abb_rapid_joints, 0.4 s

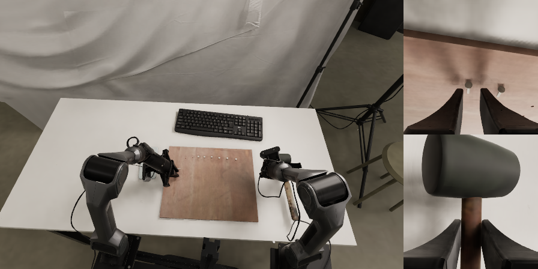R joints 27 104 -41 -65 41 64, 326 -322 59, 37 -49 -79, 6 -84 55, 19. L joints -5 110 -50 -54 39 -65, 304 140 31, 6 -48 -88, 99 15 -1, 16. Camera -104 15 946, 56 2 -83, 5 -100 1
T_ROB_R: MoveAbsJ [27.0,104.0,-41.4,-65.2,40.8,64.3], vmax, fine, tool0;
T_ROB_R: g_MoveTo 18.5;
T_ROB_L: MoveAbsJ [-4.8,110.3,-50.3,-53.7,38.9,-65.5], vmax, fine, tool0;
T_ROB_L: g_MoveTo 16.1;

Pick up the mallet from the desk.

T_ROB_R: MoveAbsJ [26.9,102.3,-42.5,-64.8,42.4,63.1], vmax, fine, tool0;
T_ROB_R: g_MoveTo 0.0;
T_ROB_L: MoveAbsJ [-5.2,111.3,-50.1,-54.3,38.1,-64.7], vmax, fine, tool0;
